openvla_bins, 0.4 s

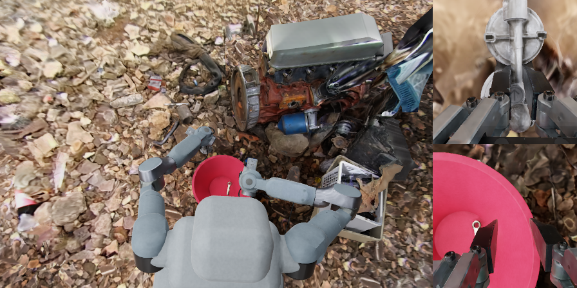R 160 159 1408, 8 4 100, 98 17 -8, 34. L -94 2 1636, -10 14 99, 48 -86 17, 12. Camera 1577, 1 -36 -93

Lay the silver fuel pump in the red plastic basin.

160 120 121 132 127 128 87 130 118 93 128 128 128 0
